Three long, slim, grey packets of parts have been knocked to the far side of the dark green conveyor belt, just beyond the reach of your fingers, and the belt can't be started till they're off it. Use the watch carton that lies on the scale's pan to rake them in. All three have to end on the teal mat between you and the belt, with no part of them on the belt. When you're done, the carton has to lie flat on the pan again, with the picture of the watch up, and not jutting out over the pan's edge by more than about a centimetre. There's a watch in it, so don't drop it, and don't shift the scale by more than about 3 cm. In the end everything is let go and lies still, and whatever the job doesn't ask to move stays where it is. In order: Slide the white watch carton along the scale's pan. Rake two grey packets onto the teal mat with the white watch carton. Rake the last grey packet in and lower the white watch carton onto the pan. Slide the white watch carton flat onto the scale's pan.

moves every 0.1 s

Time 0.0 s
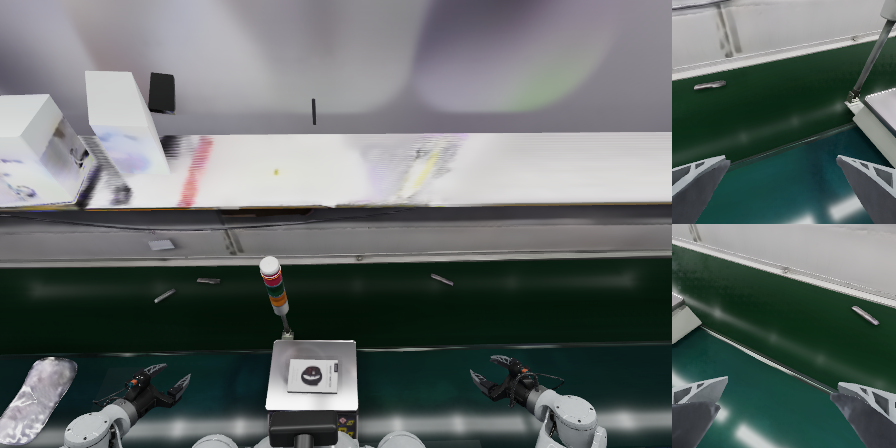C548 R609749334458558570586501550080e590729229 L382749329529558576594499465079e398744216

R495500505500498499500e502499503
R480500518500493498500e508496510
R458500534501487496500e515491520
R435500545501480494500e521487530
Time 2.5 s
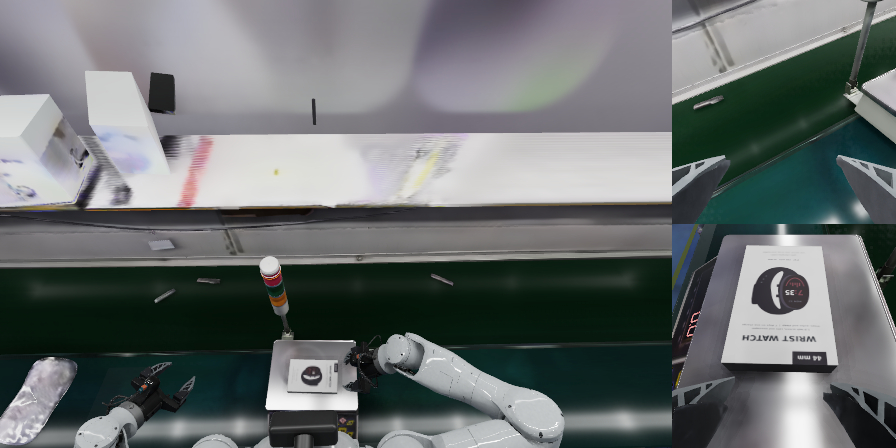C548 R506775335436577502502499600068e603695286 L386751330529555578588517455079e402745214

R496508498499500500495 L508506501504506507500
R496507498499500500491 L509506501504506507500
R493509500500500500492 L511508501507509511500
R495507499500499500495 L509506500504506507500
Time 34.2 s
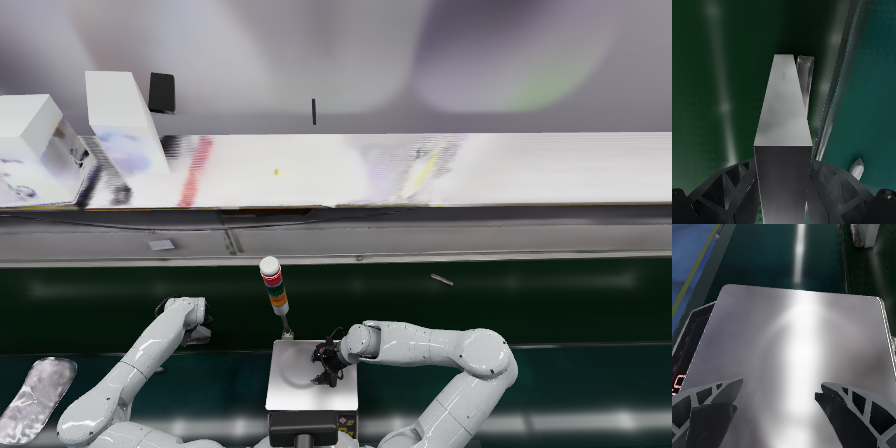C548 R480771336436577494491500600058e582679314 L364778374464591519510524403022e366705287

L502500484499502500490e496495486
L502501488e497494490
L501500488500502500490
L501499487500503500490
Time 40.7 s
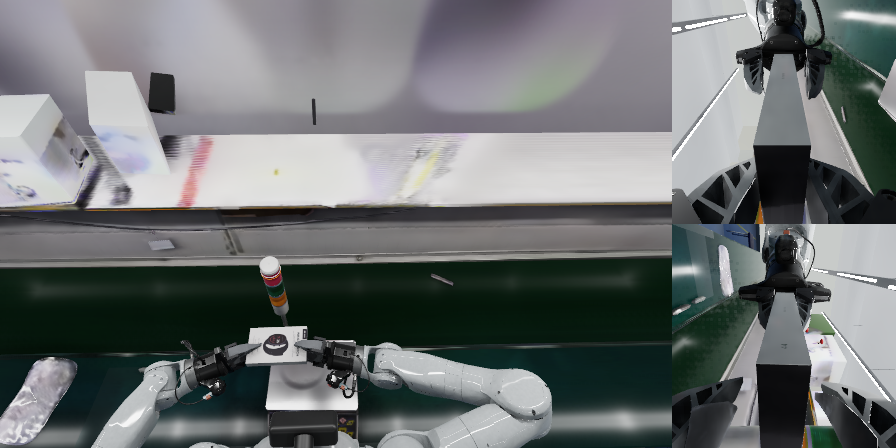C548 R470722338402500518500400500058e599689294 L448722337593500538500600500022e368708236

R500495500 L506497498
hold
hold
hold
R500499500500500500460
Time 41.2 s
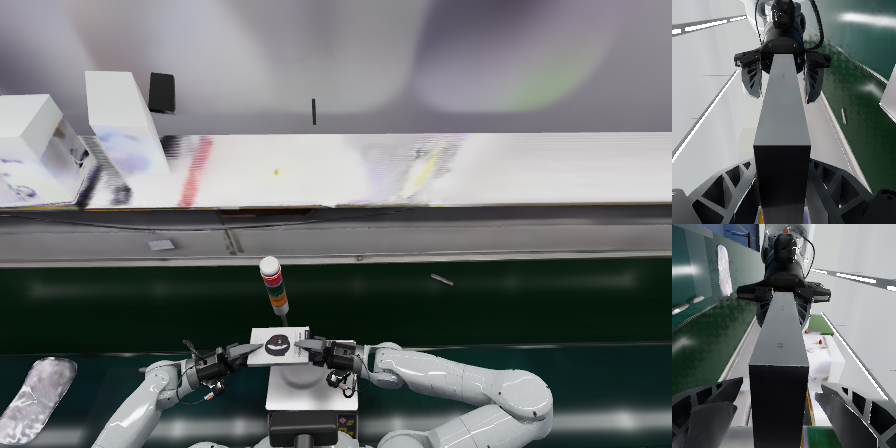C548 R470722338402500518500400500051e599689294 L449722337593500537499600500022e368708237

R500499500500500500460
R500499500500500500460
R500500499500500500476
R500500499500500500480
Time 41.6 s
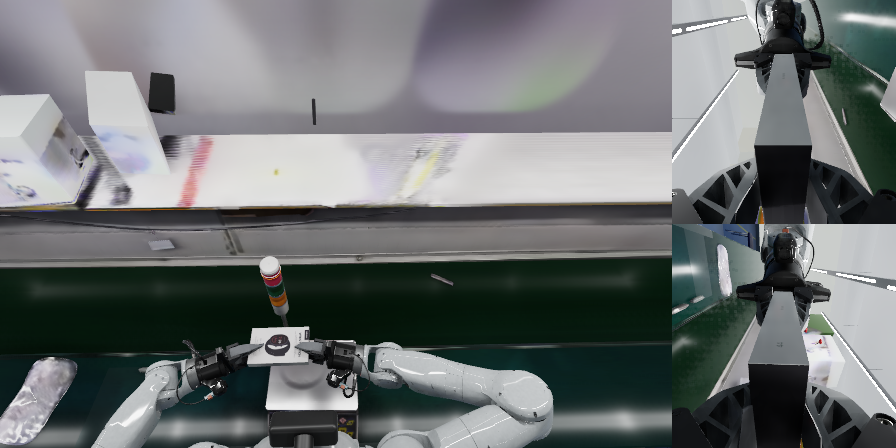C548 R470722338402500518500400500021e599689294 L449721337593500537500600500021e368708237

R500500500500500500480
R499500500500500500480
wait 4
L500500500500500500528
L500500500500500500528
L500500500500500500523
L500500500500500500505
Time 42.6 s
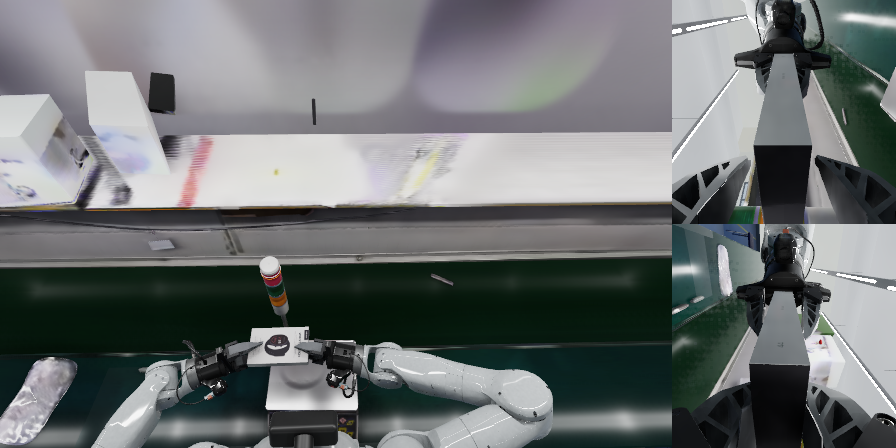C548 R470722338402500518500400500022e600690293 L449721337593500537500600500048e368708236

hold
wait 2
R515490501 L485490498
R530480502 L470480497
R538471507 L460477500501491501500
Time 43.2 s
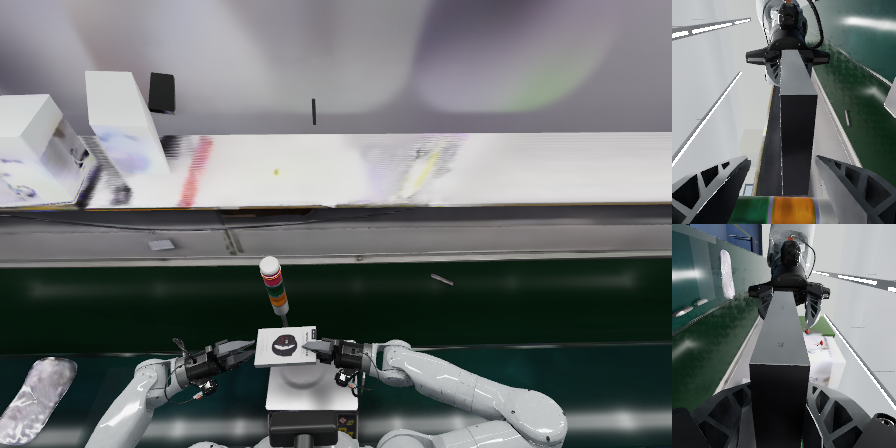C548 R477718337401502517498400501022e603695283 L442716336592499538501600500048e369707233

R539469507502502502490 L460477501501483501500
R524479506502502502490 L477487499500488501500
R509488505502502502490 L493497499500496501500e506493491
R501498501
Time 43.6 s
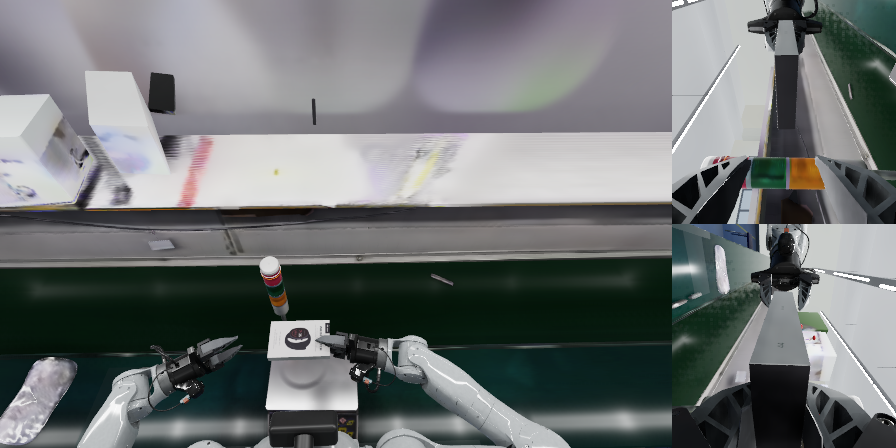C548 R485712338402501518500400500022e606706271 L434711336587500550500600500048e374705224

hold
hold
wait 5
R503501506500501500490e500500500
R511502522502506499490e500503498
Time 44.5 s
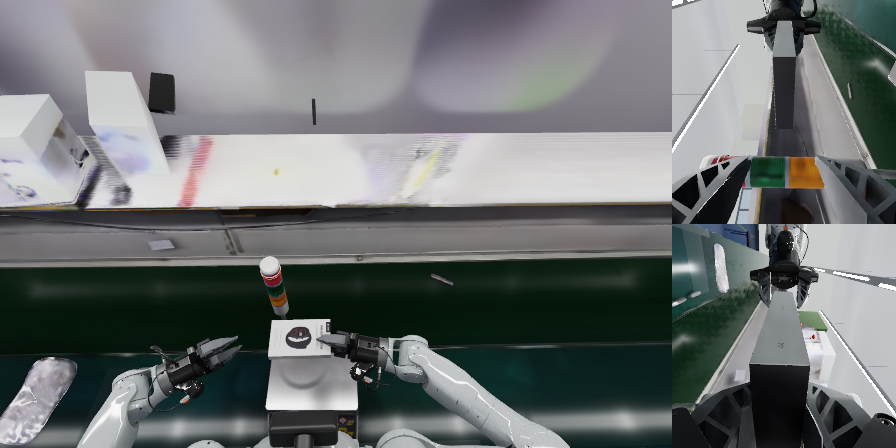C548 R486712340402501520499400499022e606707271 L434711336587500550500600500048e374705224

R525504544503514498490e500508495
R541505565504521497490e500513492
R559506581505527497490e499517492
R577507592505532497490e498522493
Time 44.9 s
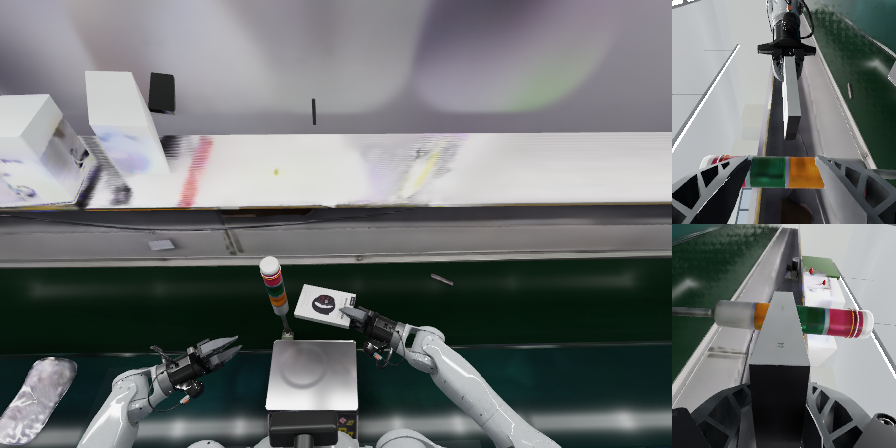C548 R506715367413503550493400495022e605713268 L434711336587500550500600500048e374705224

R595510596503536497490e496527495
R611514594501538498490e494531499
R622520587499539500490e491534504
R627531577496540502490e489536510
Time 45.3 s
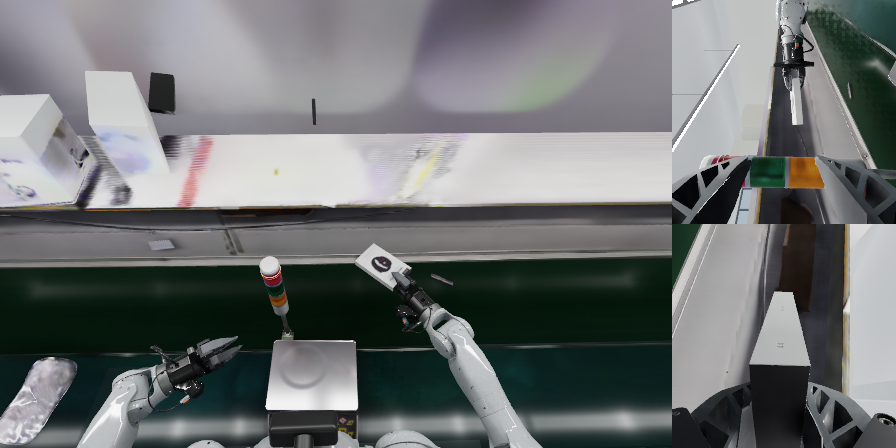C548 R553723402452506587489401501022e603725269 L434711336587500550500600500048e374705224

R625542565492539504490e485536516
R616554554490537505490e482535524
R601562544488534505490e480532531
R581569536486531505490e477527537
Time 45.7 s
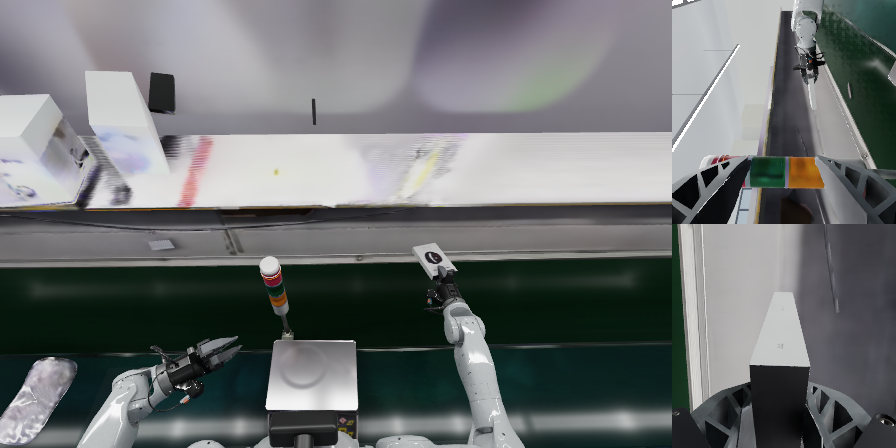C548 R599748420501521598500402521022e596738278 L434711336587500550500600500048e374705224

R561567531485527505490e475521542
R541564526484523504490e473514545
R526554523485520502490e472508546
R513543521486518501490e472501546
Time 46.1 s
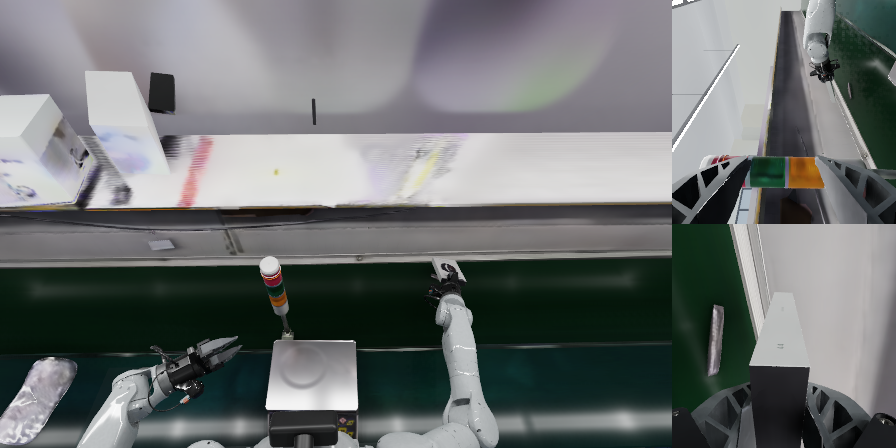C548 R616775429530543585515410541022e586743295 L434711336587500550500600500048e374705224

R505531519488515500490e473495544
R500518517490513498490e474491540
R499509513491511497490e476488535
R497501511492509497490e479487530
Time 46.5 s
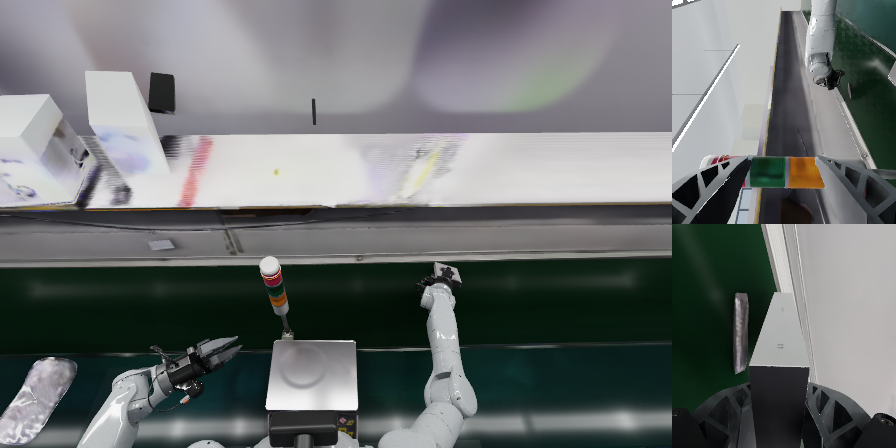C548 R617783433544554572521416550022e577741309 L434711336587500550500600500048e374705224

R499496509495507496490e483487524
R499493507497505497490e488489517
R501495503498503498490e493493510
R501496501e497497504
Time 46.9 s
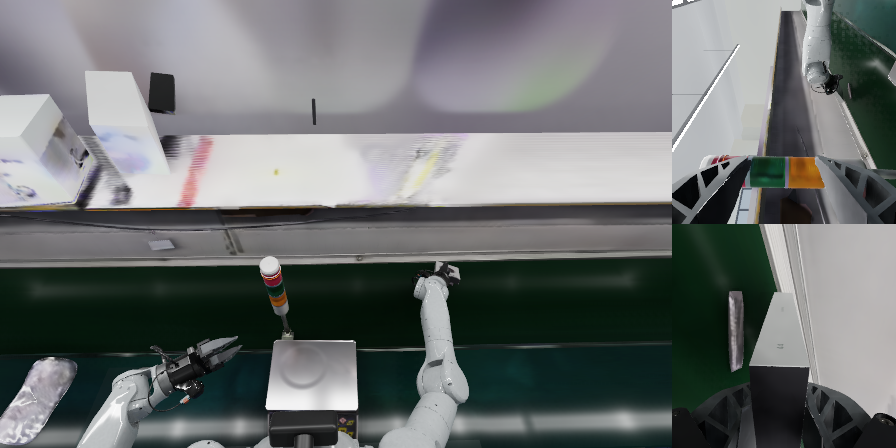C548 R616782436550557565523418553022e573737316 L434711336587500550500600500048e374705224

R502499500
hold
hold
R501498500
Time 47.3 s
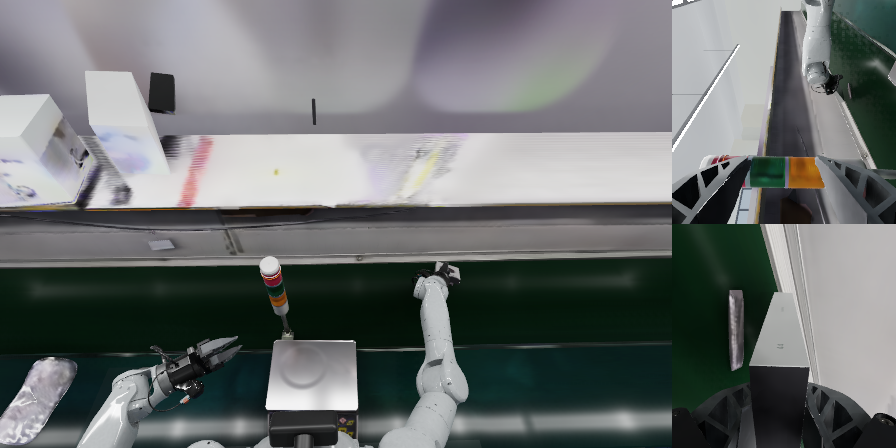C548 R616782436551557565523419553022e572737317 L434711336587500550500600500048e374705224

hold
hold
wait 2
R501502500
R501504500
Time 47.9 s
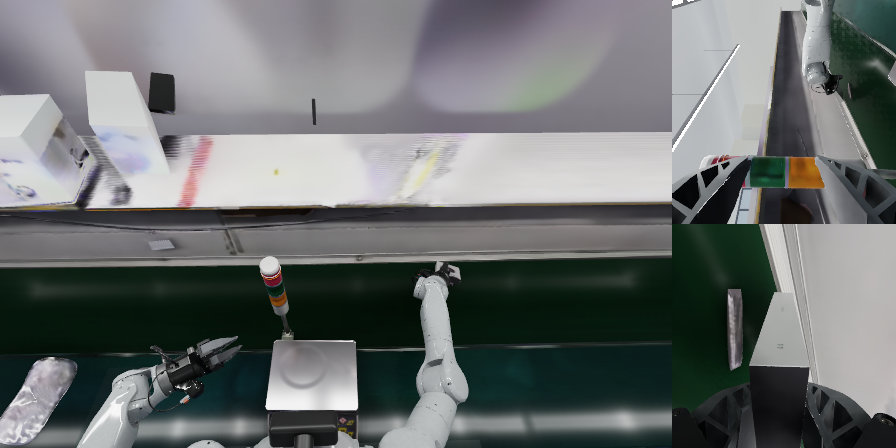C548 R616782436551556565522418553022e572737317 L434711336587500550500600500048e374705224

R500505500
R498505501
R498505501
R499506500
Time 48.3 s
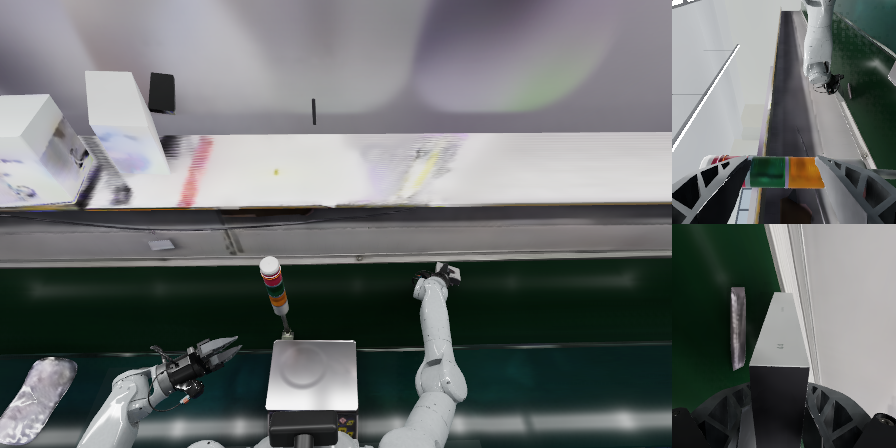C548 R617783436552556565522418553022e572738317 L434711336587500550500600500048e374705224

R499505501
R499506500
R498506501500500500490
R498506501
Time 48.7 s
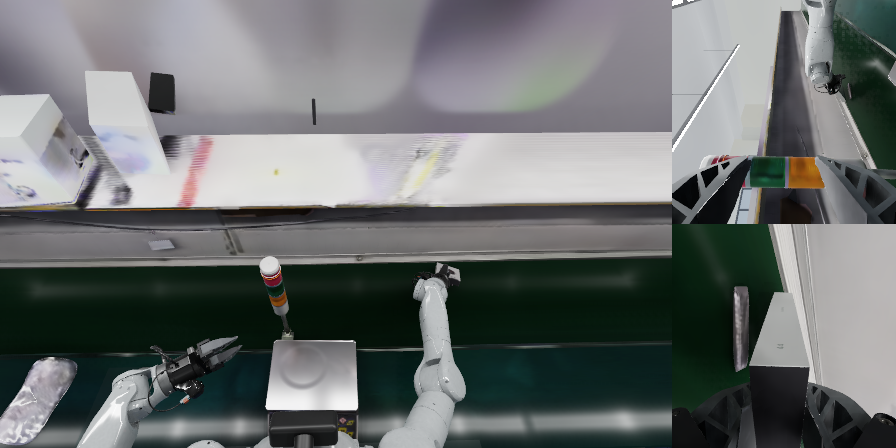C548 R617785436552556565522418553022e571738317 L434711336587500550500600500048e374705224

R498506501
R499504501
R498504501
R498504501
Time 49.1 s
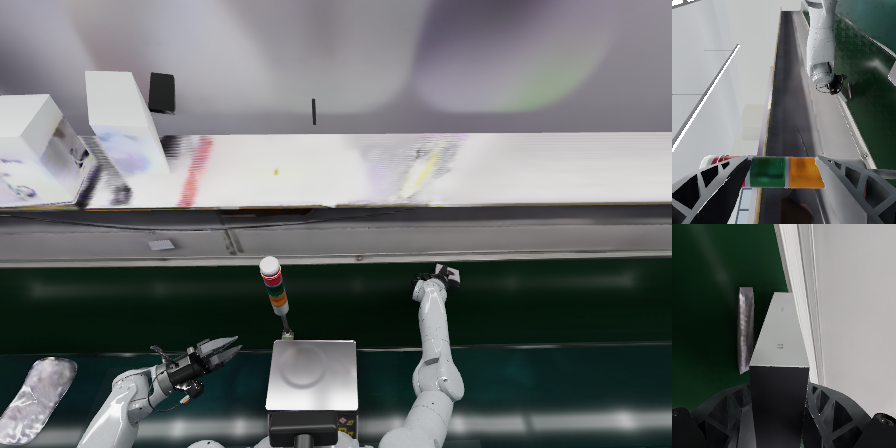C548 R617787436552556565522418553022e570738318 L434711336587500550500600500048e374705224

R498504501
R499505501
R498505501
R498505500
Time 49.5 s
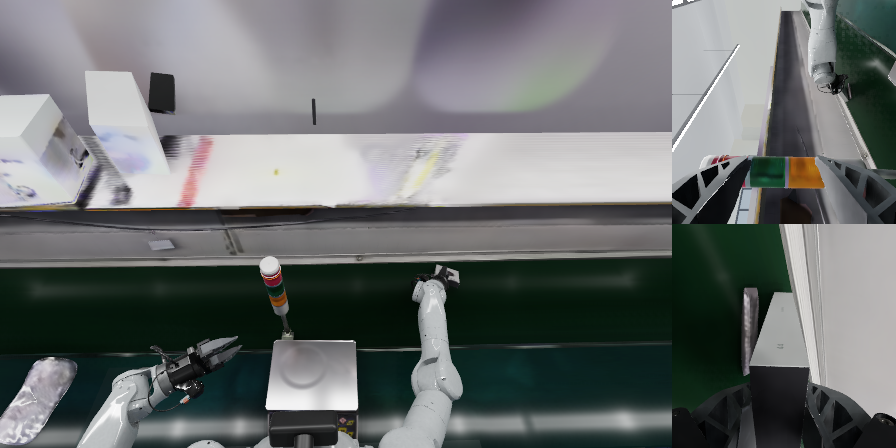C548 R617789436552556565522418553022e569738318 L434711336587500550500600500048e374705224

R498504501
R498506500
R498506500
R498507500
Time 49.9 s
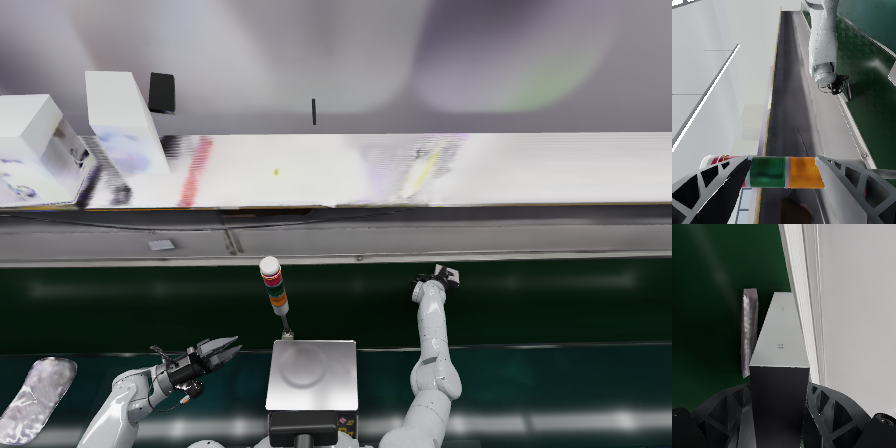C548 R617789436552555565521418553022e569738319 L434711336587500550500600500048e374705224

R500500500500500500490
R500500500
hold
hold
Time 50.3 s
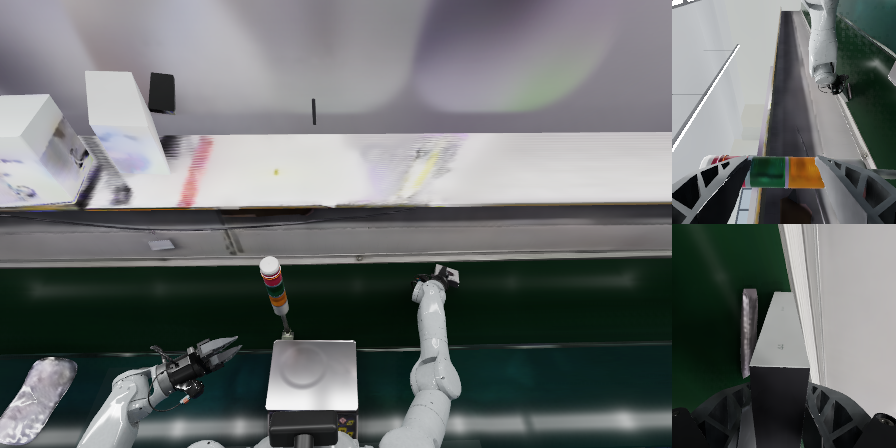C548 R617789436552555565521418553022e569738319 L434711336587500550500600500048e374705224

hold
hold
R498496496494500502490
R497490493489500504490
R496487491487500505490
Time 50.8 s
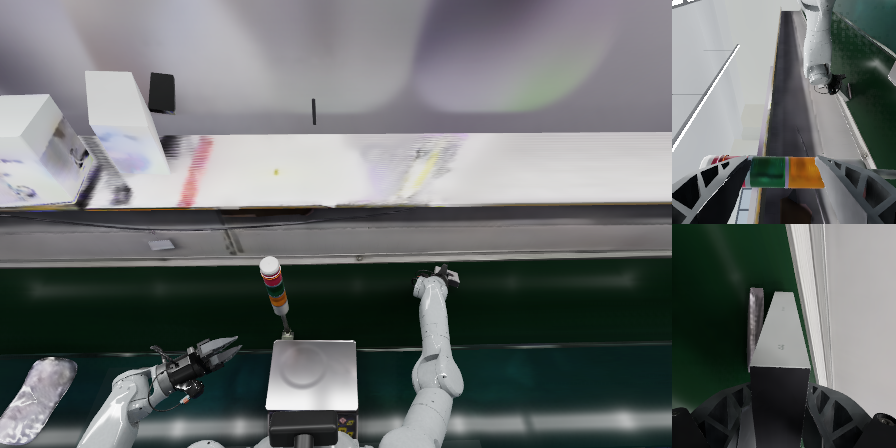C548 R616787435550563559525424560022e570735320 L434711336587500550500600500048e374705224

R497488489486500505490
R496490488488500504490
R497492488490500504490
R497494489491500503490
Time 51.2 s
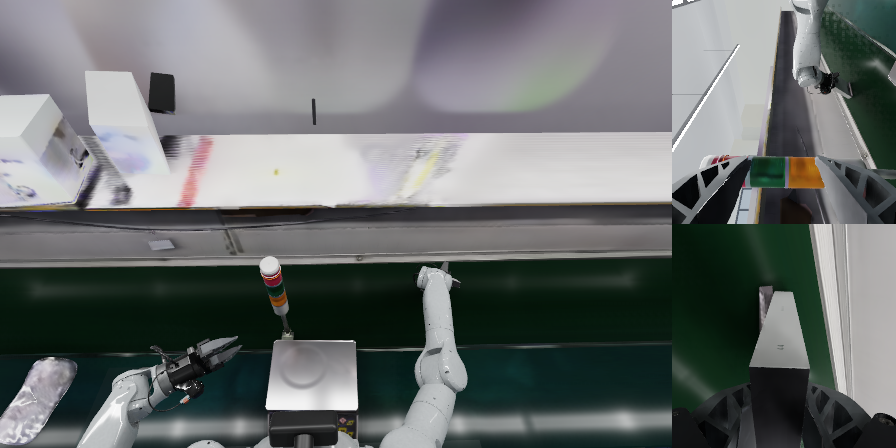C548 R614783430545575548529437572022e571730322 L434711336587500550500600500048e374705224

R497494488491500503490
R496495487491500503490
R496495486491500503490
R498497491495500502490
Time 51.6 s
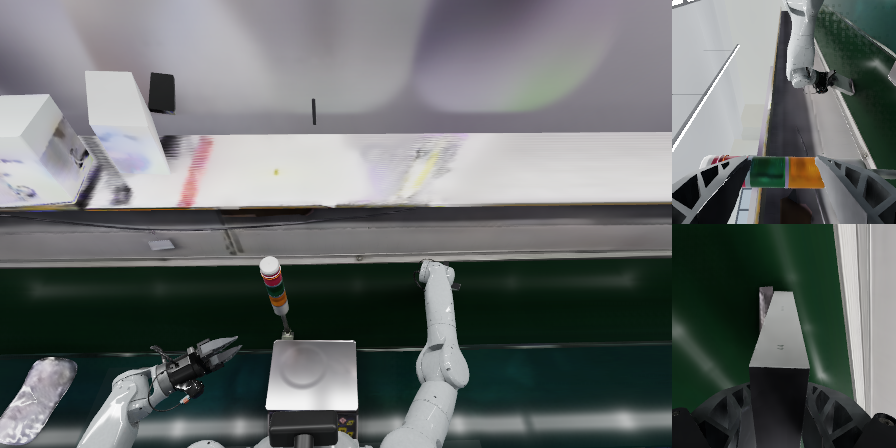C548 R612781425541582539532447579022e571726323 L434711336587500550500600500048e374705224

R499497491494499502490
R497497488492497503490
R497496487492498503490
R498497486492497502490
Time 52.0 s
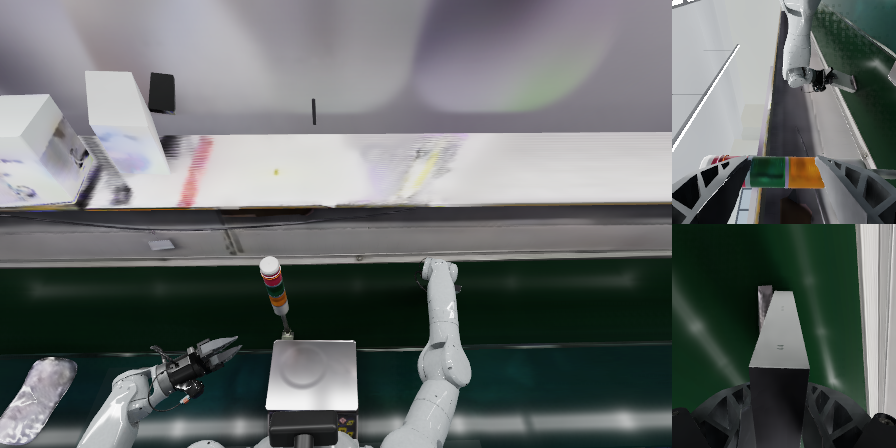C548 R611780421537587531531456584022e572724324 L434711336587500550500600500048e374705224

R498497486492495502490
R498498485492495503490
R498499484491496503490
R498500483491495502490
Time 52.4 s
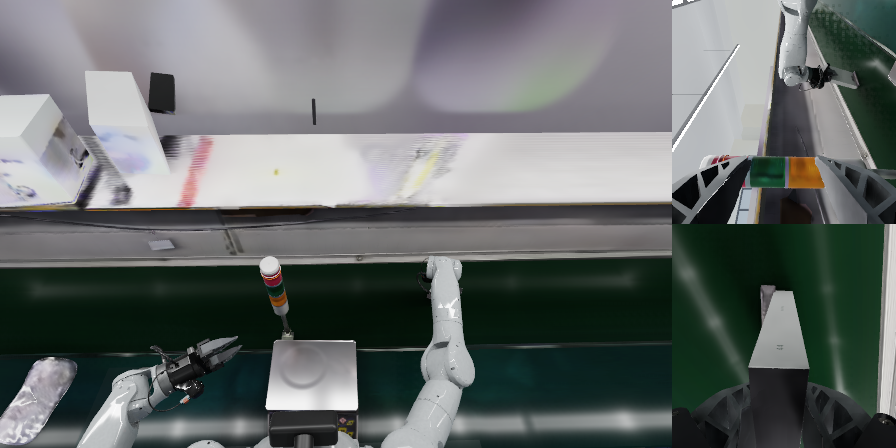C548 R610778415532592524526467591022e574722323 L434711336587500550500600500048e374705224

R498500484491495502490
R499500485494496501490
R498500485496497501490
R499501484497496501490
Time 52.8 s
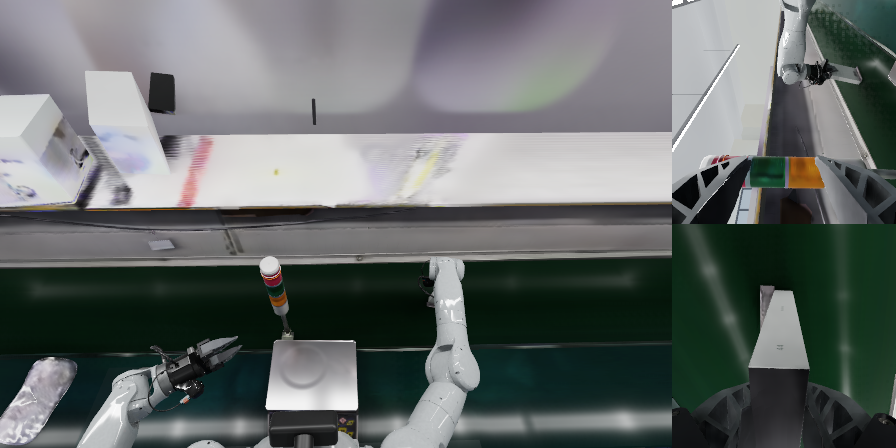C548 R609778410529594518521475595022e577722321 L434711336587500550500600500048e374705224

R499502486497497501490e516500488
R500502486499497500490e518499486
R501500485499497499490
R501501483499497499490
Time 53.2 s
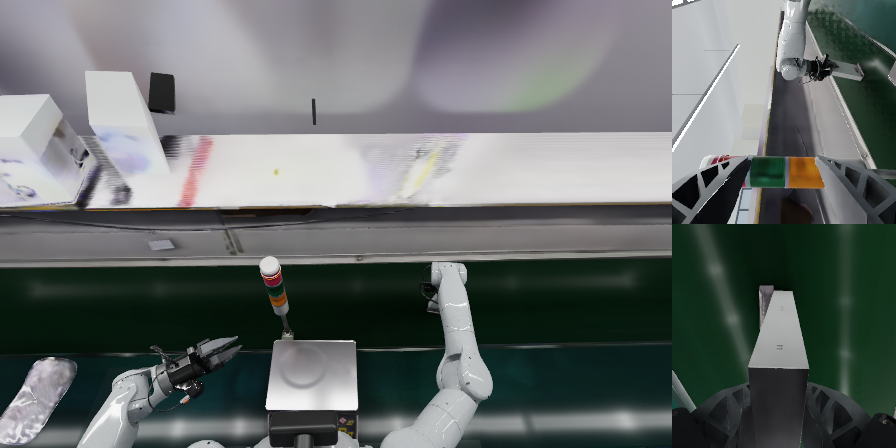C548 R608778404528594518517476596022e583723315 L434711336587500550500600500048e374705224

R499502483499497500490
R499502489
R500502489500498500490e514494487
R499502486500497500490e517492483
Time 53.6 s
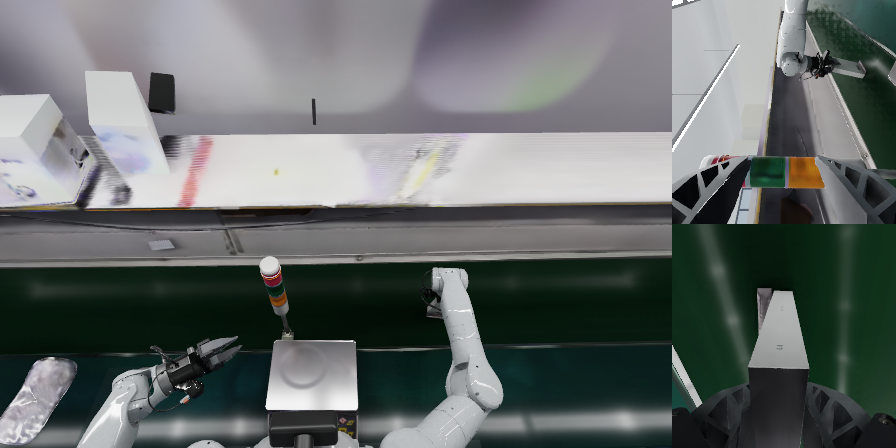C548 R607778400526594520513476596022e588723309 L434711336587500550500600500048e374705224

R503500482499496499490
R501501483499496500490
R500502488
R500501489500498500490
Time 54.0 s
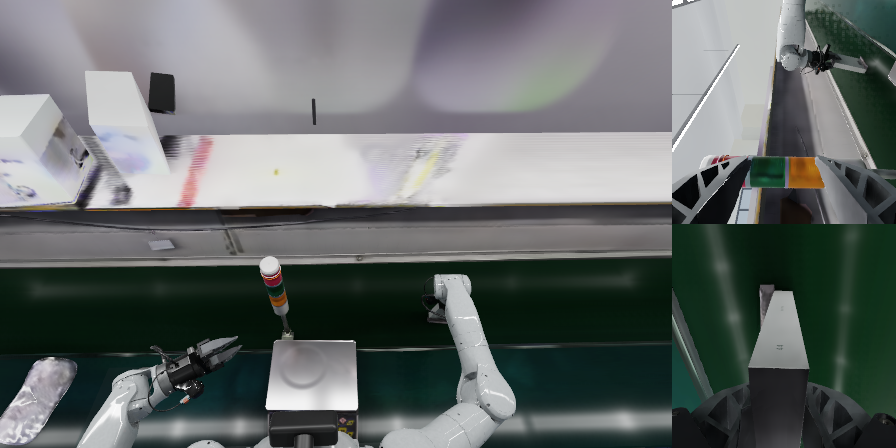C548 R607778395526594520509477597022e593721303 L434711336587500550500600500048e374705224

R500501486500497500490e512490485
R501502483e514488483
R503501482499497499490
R501500489
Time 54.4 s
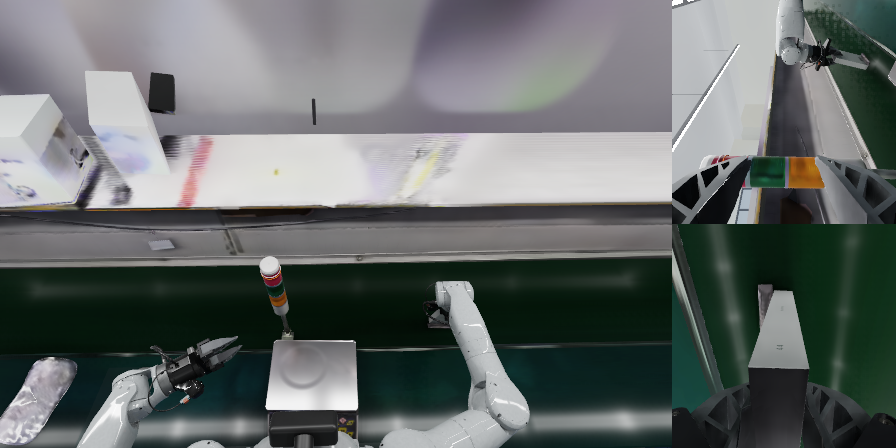C548 R607778390525594522506476597022e597718298 L434711336587500550500600500048e374705224

R501501489500498500490
R500501486500497500490
R502501482499497500490
R502501483499497500490
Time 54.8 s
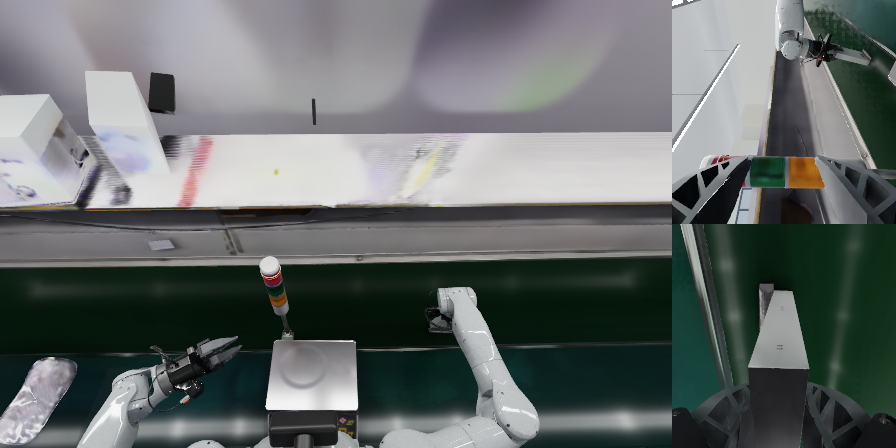C548 R607778385524594523502476597022e600716293 L434711336587500550500600500048e374705224

R501501489
R501502489499498500490e506490490
R500501486e507488487
R502500483
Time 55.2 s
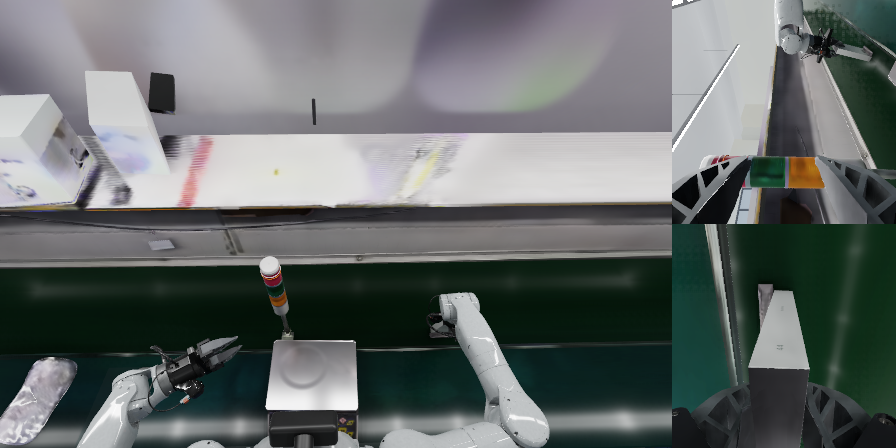C548 R607778380523594523499477597022e602712287 L434711336587500550500600500048e374705224

R502500483500499500490
R501501489
R502501487
R500501486
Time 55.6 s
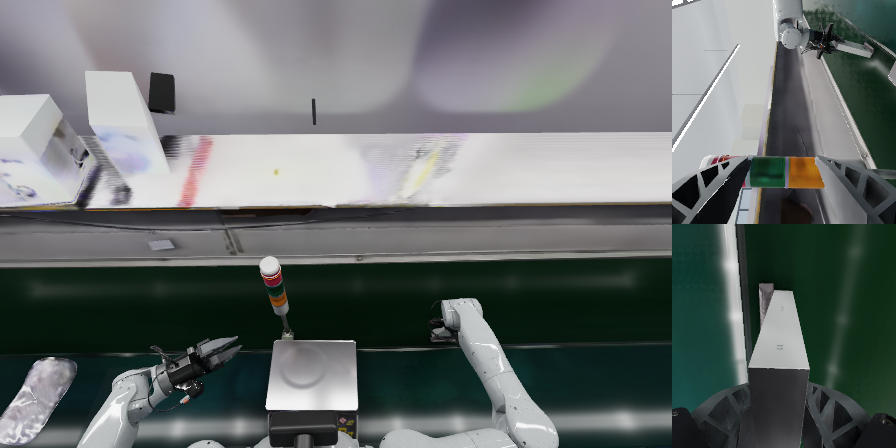C548 R607778375523594524498476597022e604710283 L434711336587500550500600500048e374705224

R501501483
R501501483
R502501488
R501501488
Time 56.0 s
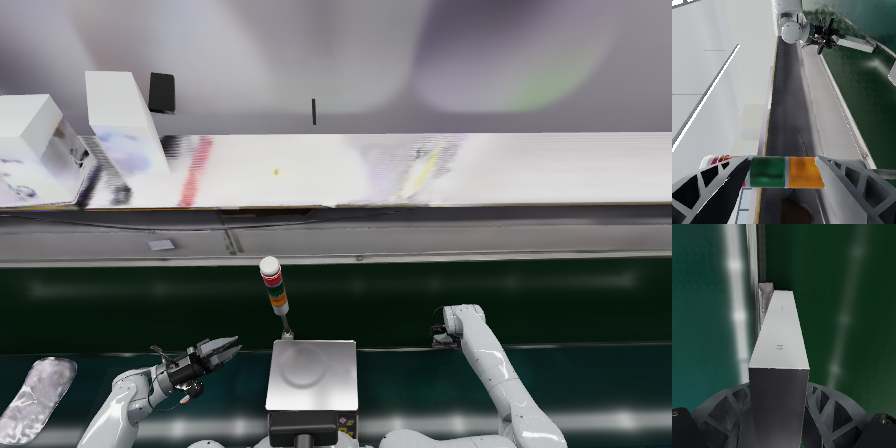C548 R608777370523594524498476597022e605707278 L434711336587500550500600500048e374705224

R501500486
R501500482
R501502481
R501504485
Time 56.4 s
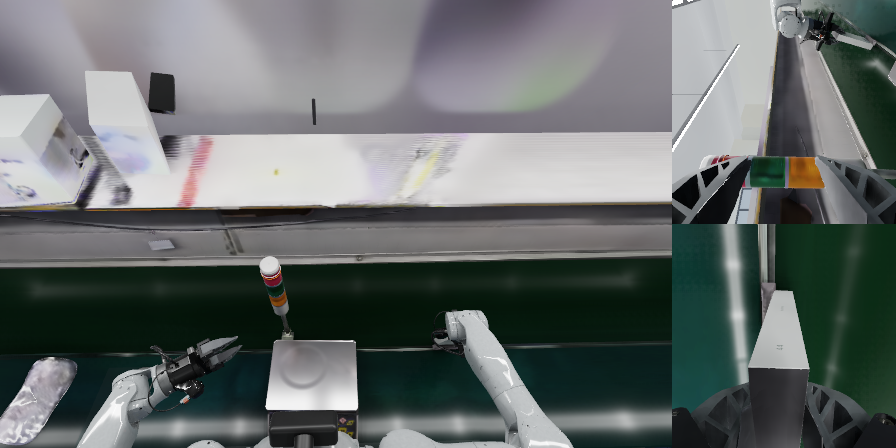C548 R608776366523594526497474597022e606704273 L434711336587500550500600500048e374705224

R501505483
R501505479
R502505478
R502501483
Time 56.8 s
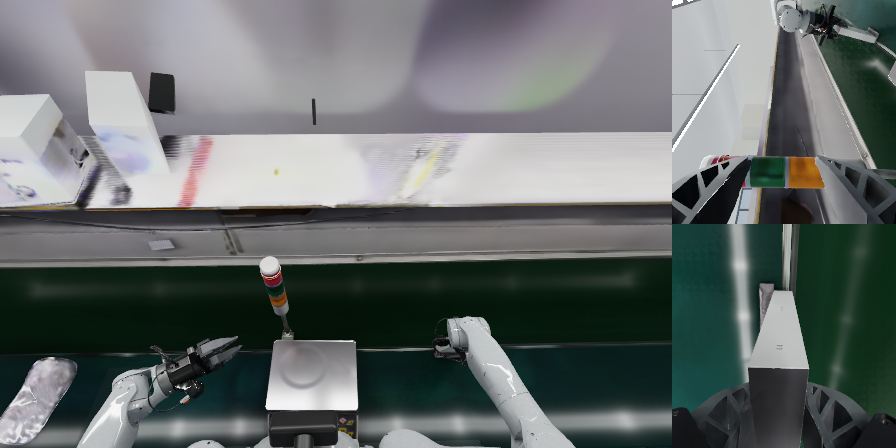C548 R608777360523594524498476597022e606701269 L434711336587500550500600500048e374705224

R501501488
R501501488
R501501486
R501502482
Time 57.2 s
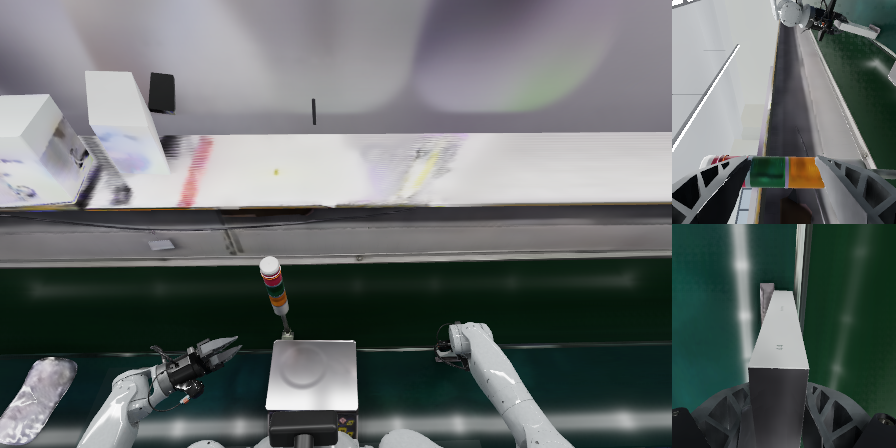C548 R608777355523594524498476597022e606698265 L434711336587500550500600500048e374705224

R501502485
R496495497501500500490
R491489508503500500490
R481475522507500500490
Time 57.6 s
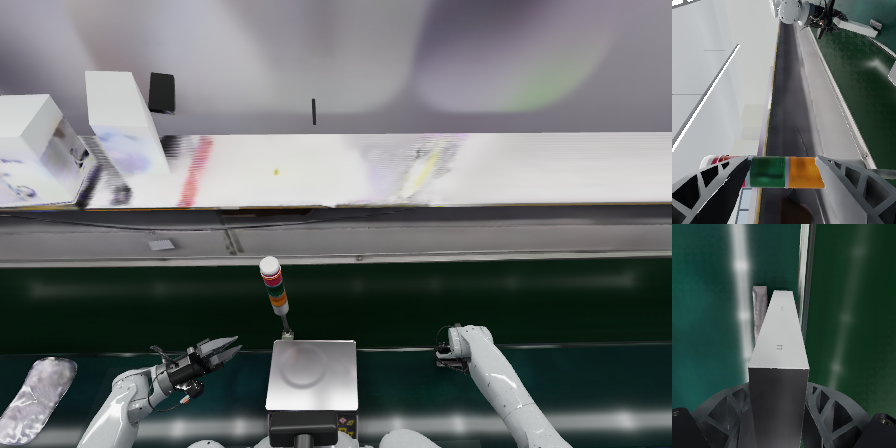C548 R606774355524594526498474596022e606697263 L434711336587500550500600500048e374705224

R473466532509500500490
R480476523507499501490
R491491509503499501490
hold
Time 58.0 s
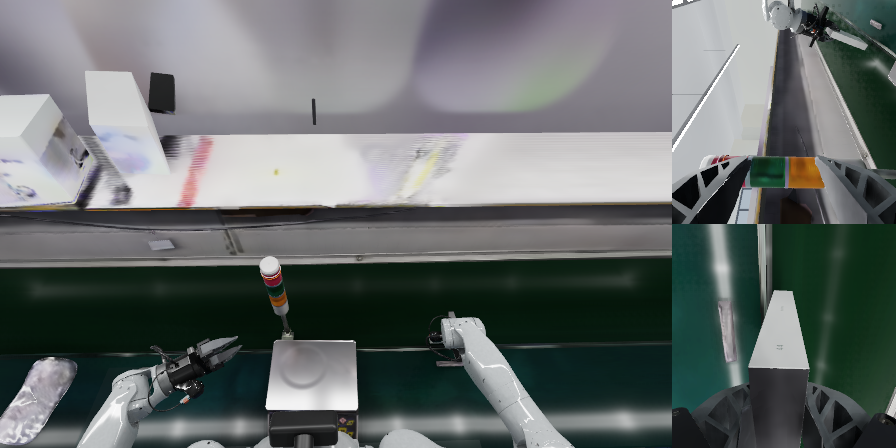C548 R600767362523592533498467594022e606698265 L434711336587500550500600500048e374705224

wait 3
R489492496505494504490
R479485492509489508490
R478482487510488508490
R477483487510488509490
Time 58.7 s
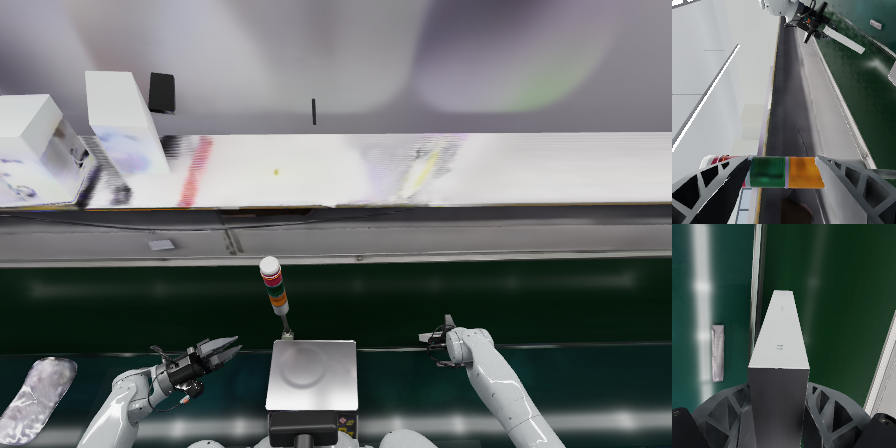C548 R591761360508588547488454588022e604693254 L434711336587500550500600500048e374705224

R476483486510487509490
R477483486510488509490
R477483487510488509490
R477483487510488509490
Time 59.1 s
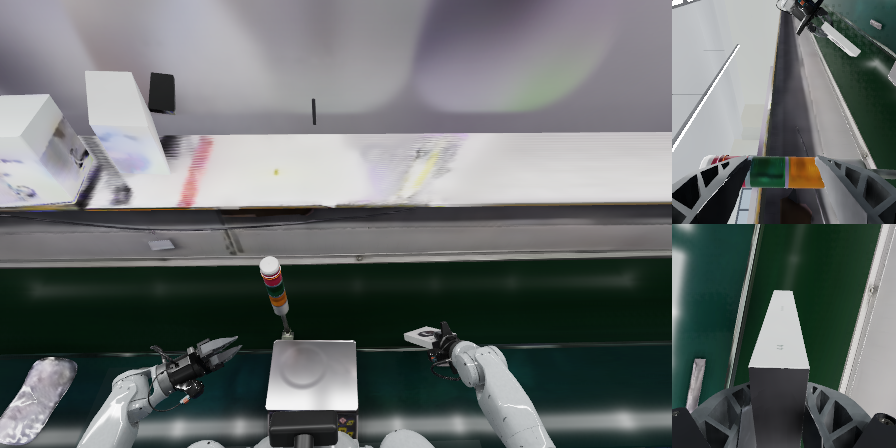C548 R581754356487580559479439577022e600688241 L434711336587500550500600500048e374705224

R476483487510488509490
R476483487510488510490
R481489490508490508490
R487495493506493506490
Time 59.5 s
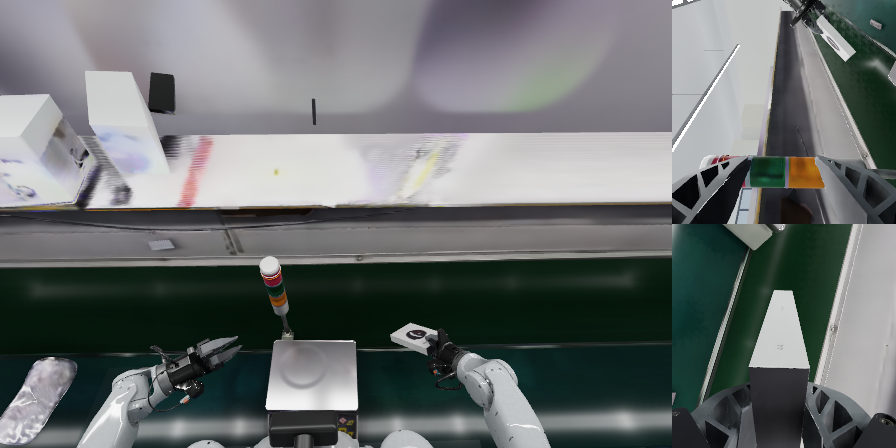C548 R572748352469569565475428565022e596687232 L434711336587500550500600500048e374705224

R487497494505494505490
R488497493505494505490
R488501494505494505490
R489505494504494504490
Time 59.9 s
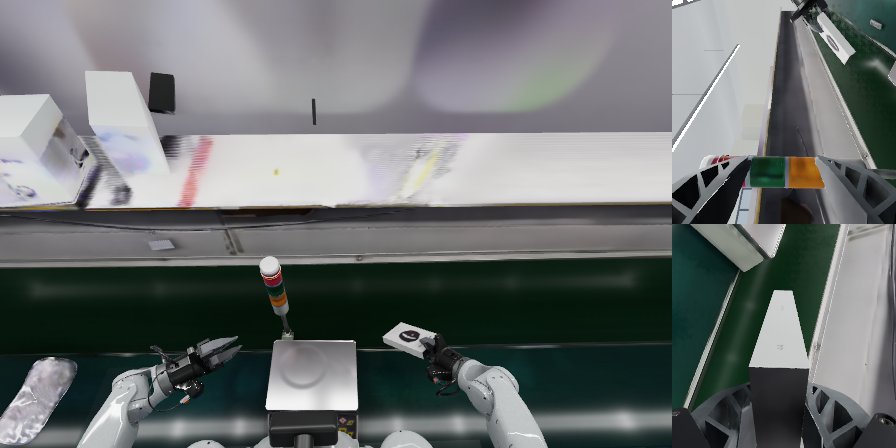C548 R566748350458561567474421556022e594689229 L434711336587500550500600500048e374705224

R488507493504494505490
R488507494505494505490
R493506496503497504490
R492506496502497504490
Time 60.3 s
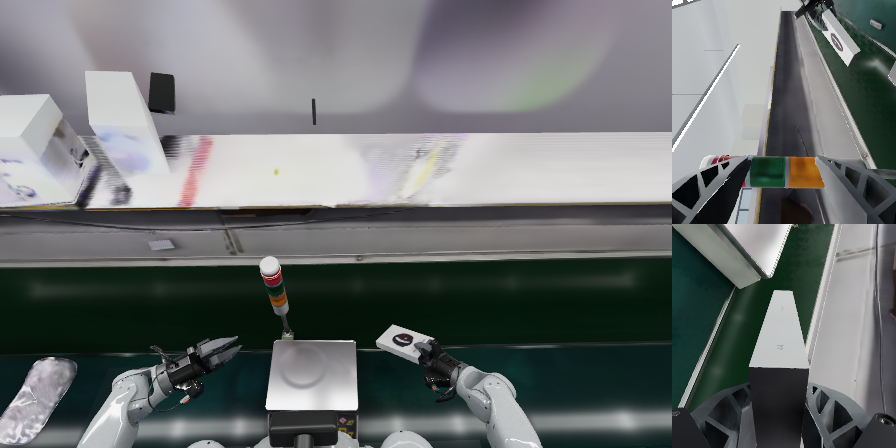C548 R562750348450555567475417549022e594690228 L434711336587500550500600500048e374705224

R490506495504495504490
R488508494504494504490
R488509494504494505490
R490507496503495504490
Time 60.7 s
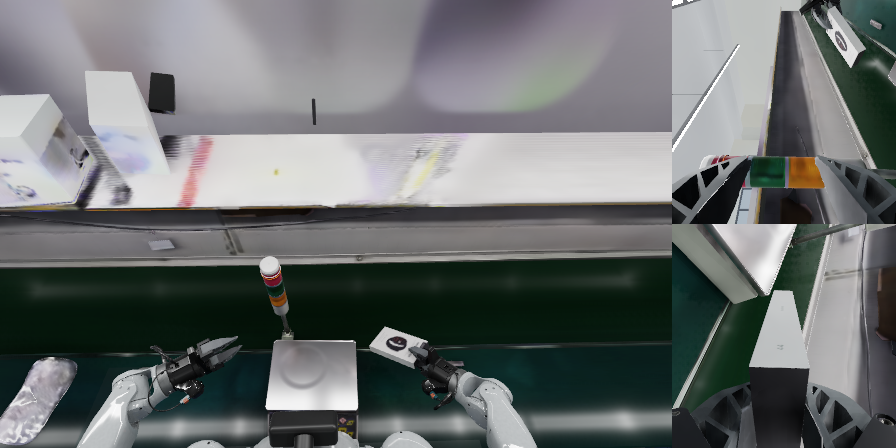C548 R557753346442548566475413542022e595693229 L434711336587500550500600500048e374705224

R491507496503496504490
R489506495504495505490
R487508494504494505490
R487508495504494505490
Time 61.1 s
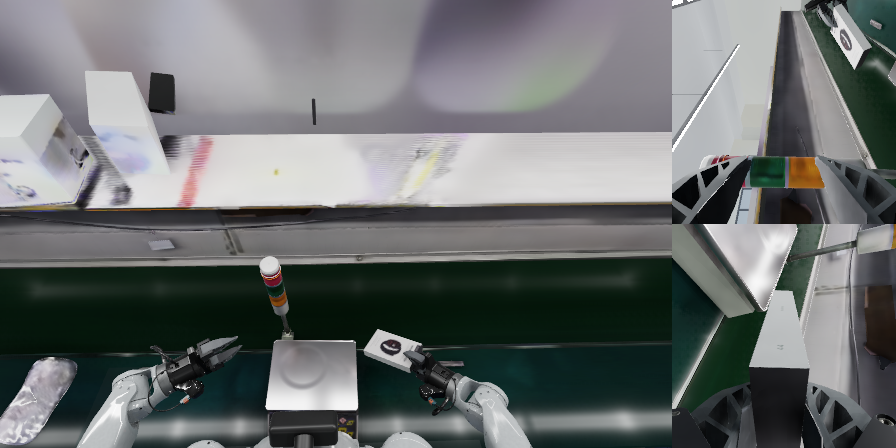C548 R553755344435540564477409534022e596696230 L434711336587500550500600500048e374705224

R490507496503495504490
R491507496503495504490
R489507495504495505490
R487508494504494505490
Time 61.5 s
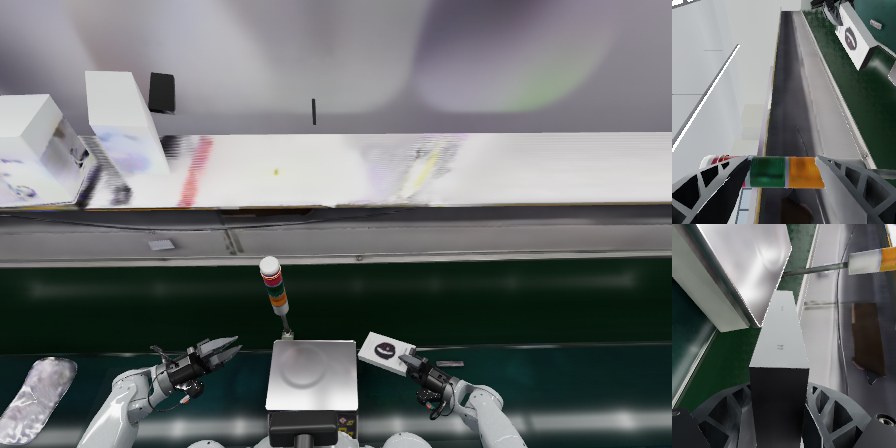C548 R549758342428533561480406527022e598698233 L434711336587500550500600500048e374705224

R487508494504494505490e506503513
R490506496503495504490e506501512
R491509495502495503490
R490509494503495504490
